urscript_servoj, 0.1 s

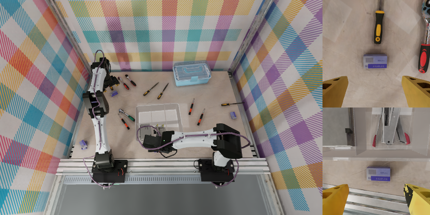R joints 81 97 65 -46 14 75, 98 24 79, 27 16 -95, 9 -99 -14, 75. L joints 6 145 142 -77 -2 -28, 520 366 82, 15 6 -99, 56 -83 4, 73. Camera -162 6 950, 51 0 -86, 0 -100 -1
servoj([1.4206, 1.6915, 1.1349, -0.7987, 0.2456, 1.3057]) # right
rq_move(51) # right
servoj([0.1052, 2.5319, 2.4759, -1.3472, -0.0394, -0.4886]) # left
rq_move(56) # left

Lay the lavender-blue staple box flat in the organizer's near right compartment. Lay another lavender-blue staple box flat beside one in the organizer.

servoj([1.4217, 1.8189, 1.1647, -0.7845, 0.1969, 1.2648]) # right
rq_move(48) # right
servoj([0.0964, 2.5902, 2.4236, -1.2677, -0.0415, -0.4795]) # left
rq_move(53) # left
